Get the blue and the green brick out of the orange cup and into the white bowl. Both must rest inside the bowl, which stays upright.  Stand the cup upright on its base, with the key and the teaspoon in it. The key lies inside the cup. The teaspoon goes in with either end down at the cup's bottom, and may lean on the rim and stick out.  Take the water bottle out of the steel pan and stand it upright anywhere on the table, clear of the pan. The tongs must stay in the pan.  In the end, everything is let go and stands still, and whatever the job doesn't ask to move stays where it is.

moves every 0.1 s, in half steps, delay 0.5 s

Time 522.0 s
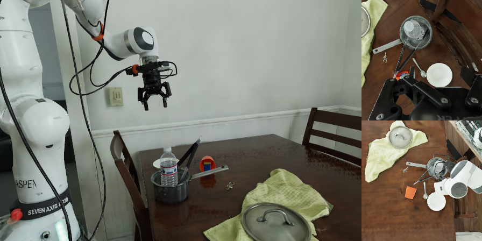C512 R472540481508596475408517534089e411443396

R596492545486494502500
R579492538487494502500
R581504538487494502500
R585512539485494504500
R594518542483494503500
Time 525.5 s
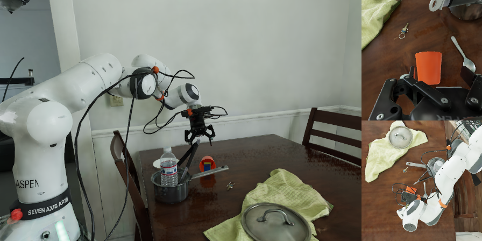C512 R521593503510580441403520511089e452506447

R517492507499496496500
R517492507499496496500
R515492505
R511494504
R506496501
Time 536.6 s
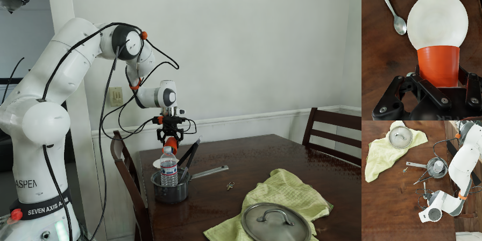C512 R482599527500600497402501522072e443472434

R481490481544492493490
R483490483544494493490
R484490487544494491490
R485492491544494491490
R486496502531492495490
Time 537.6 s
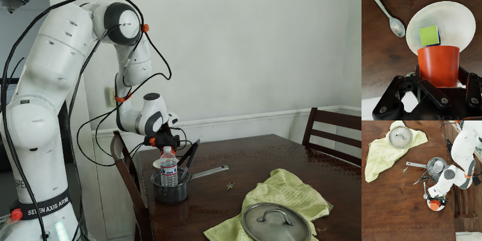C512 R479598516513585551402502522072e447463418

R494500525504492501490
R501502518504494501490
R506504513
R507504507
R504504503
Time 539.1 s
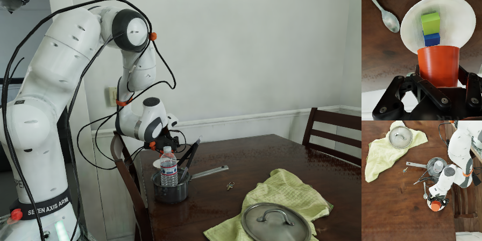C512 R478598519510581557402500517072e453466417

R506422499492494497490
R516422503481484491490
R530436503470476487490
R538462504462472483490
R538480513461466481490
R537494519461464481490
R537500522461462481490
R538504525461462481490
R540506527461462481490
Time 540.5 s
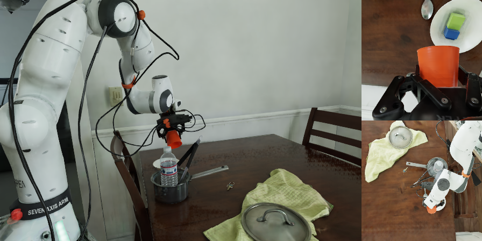C512 R487586521512594532403518482072e446459414

R542518538460462483490
R541520535462462483490
R539524535462462483490
R537530533460464483490
R533534530460464483490
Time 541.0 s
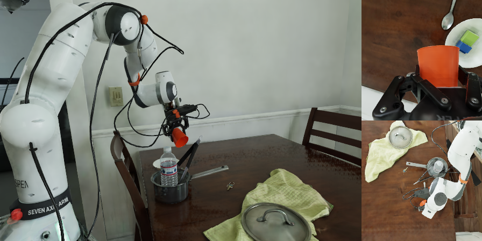C512 R494585524518598512413522456072e446463420

R530540529460464483490
R526544529460462483490
R524554526461462481490
R522560524461464481490
R517578521468472484490
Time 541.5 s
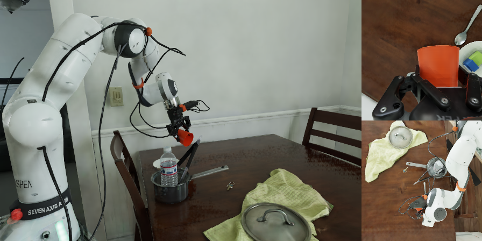C512 R501587528530595493431517429072e447472430

R513584518475480490490
R511582516483486493490
R510564514487492496490
R508552512490496496490
R506540513494498497490
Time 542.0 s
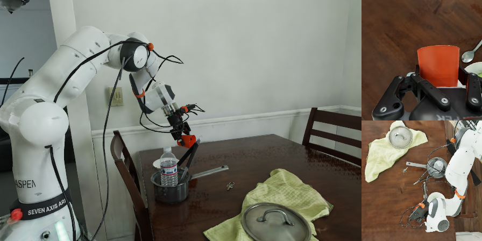C512 R505594530543589482450507414072e447481439

R502534513
R500532512
R500530512
R500526512
R500522512
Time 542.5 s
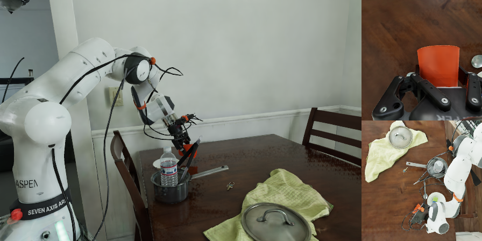C512 R506607530547586478457501410072e447491445

R498518512
R498514512
R498512512
R498510512499500496517
R498510512499500496517
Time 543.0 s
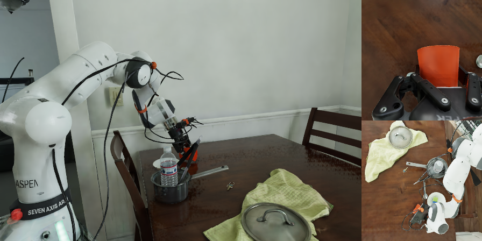C512 R506612530547585477457500410072e447494446

R498510512498500498517
R497508508500500498511
R500504502
hold
R503498496
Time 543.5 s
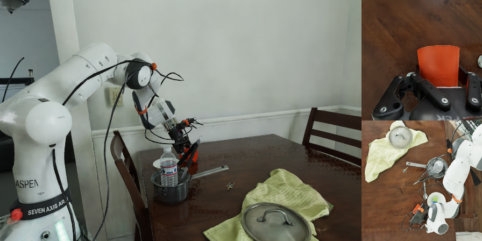C512 R507613531548585477457500410075e447495447

R501498496
R498498498
R496498497
R496498497
R496498497
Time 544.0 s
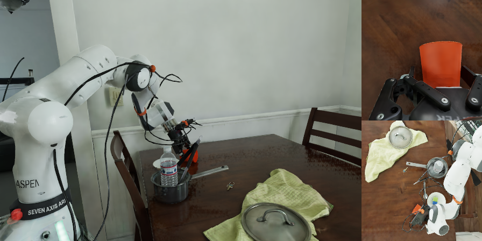C512 R507614532549584477458500409089e446497448

R494500497506500515500
R492500499513500531500
R492500501519500544500
R494498499522498550500
R494496497524496551500
R486496498526496551500
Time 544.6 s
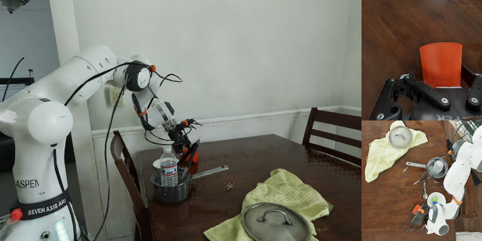C512 R507614532549584477457500410089e447497447

R480496501526494551500
R475498504526494551500
R475500506526494551500
R474502510528494551500
R478504512530496552500
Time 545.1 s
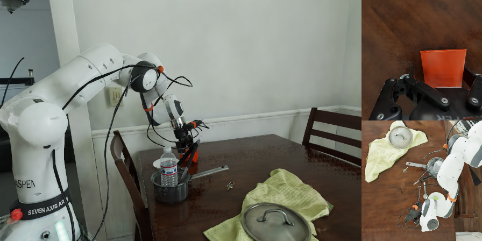C512 R507615532527595486455500411089e455497442

R481504515530496552500
R487504516524496537500
R491502517516496523500
R489500516510494512500
R484496520507494507500
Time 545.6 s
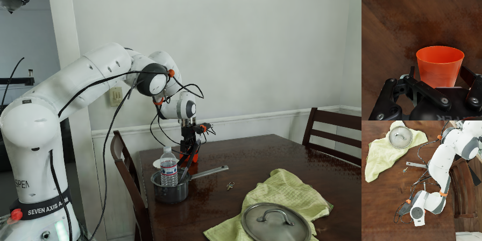C512 R505614531497600499455498411089e464497433

R485492518505494507500
R489492514505496505500
R495496507503496505500
hold
hold
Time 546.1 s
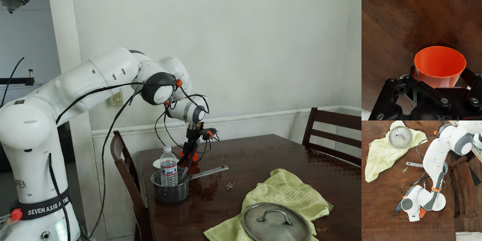C512 R505615531481598509455499411089e470501427

hold
hold
hold
hold
hold
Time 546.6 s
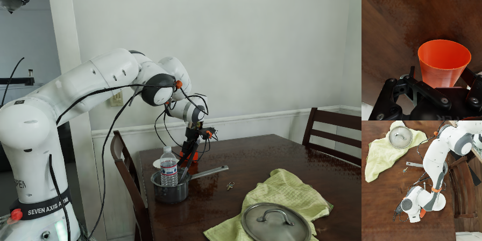C512 R503614533479597510457500410089e470502428

R500498498500500500460
R500498498500500500460
R500498498500500500460
R500498498500500500460
R500500498500500500460
R500500500500500500460
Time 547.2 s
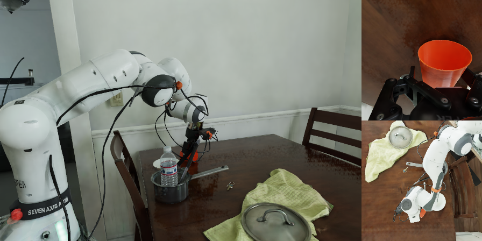C512 R503614533478597510457500410088e470502428

R498500500500500500460
hold
hold
hold
hold
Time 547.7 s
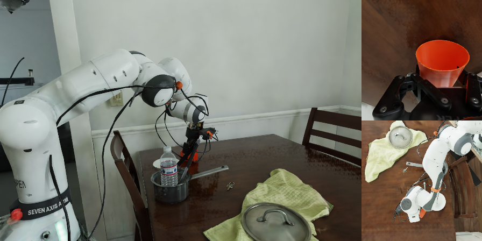C512 R503614533478597511457500410071e470501428

R502480498493498483490
R505460497487498467490
R518454491482496452490
R529452483477498441490
R543458475476498437490
R552464468477498435490
R558468467478500435490
R560470468480500436490
R560468470482498438490
R560466472482498438490
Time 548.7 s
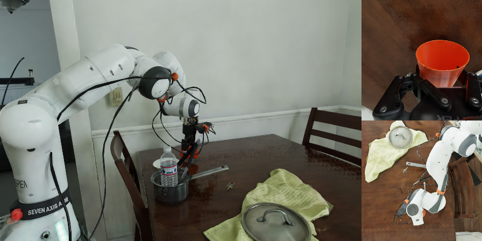C512 R504610533494600503460500408071e466497431

R557468473484496438490
R555470473482498438490
R553476473482498438490
R553480475482498438490
R552484478482496438490
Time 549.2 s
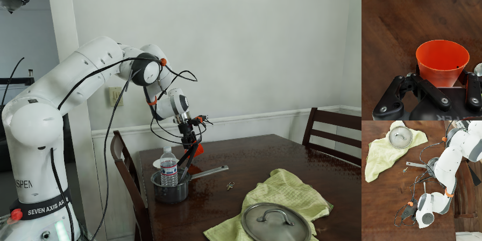C512 R513607529529595488463500407071e456491437

R552490482484496438490
R553498487484496438490
R553500489484494438490
R553500497485494443490
R550500504489494447490
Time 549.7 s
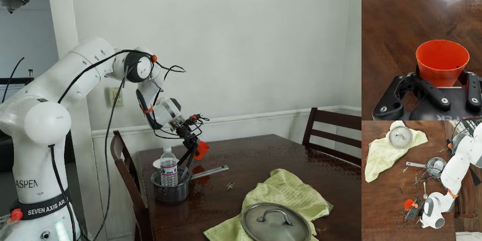C512 R522606524560577478466499406071e448491444

R545498512494494454490
R535492518498494465490
R527492523502496474490
R520492526503496482490
R516498525504496487490
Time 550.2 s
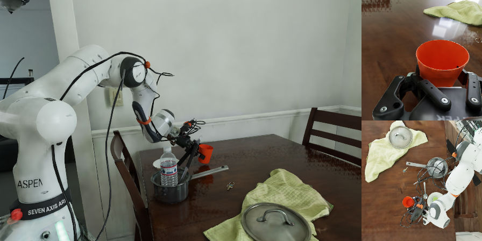C512 R529608517581550471468496405071e441498451

R514504523506496487490
R513508520506496489490
R511510520506496489490
R509510520506496491490
R509510520506496491490
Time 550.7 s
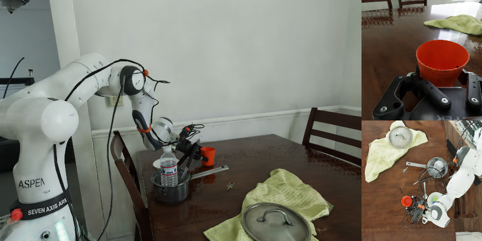C512 R533610516587538469468496405071e439505454

R509510518505494493490
R509510518505494493490
R507510517505494493490
R505510517505496495490
R504510515505496497490
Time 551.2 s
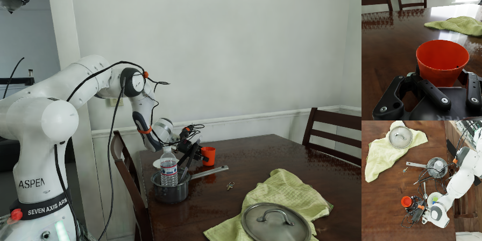C512 R534610517588536469468496405071e439507455

R500508510
R501508508
R499508506
R499508504
R497508504
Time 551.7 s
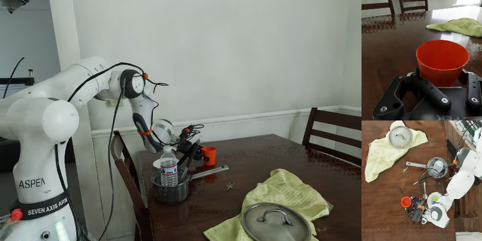C512 R535610518590533470469499405071e438508455

R497508504
R497508504
R497508504
R497508504
R497508504
R498508502
R498508502
R498508502502498502519
R498508502502498502519
R498508502499498504519
R498504500500500502517
R502488498500502500510
R506478501
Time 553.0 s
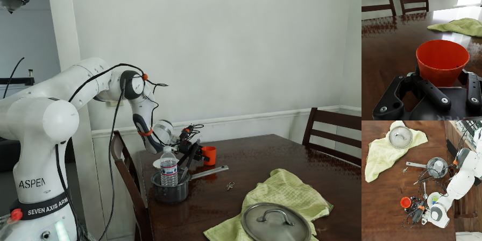C512 R535610519590532471470500405071e438509455

R506476501
R505480497
R501486492
R499490492
R495494491
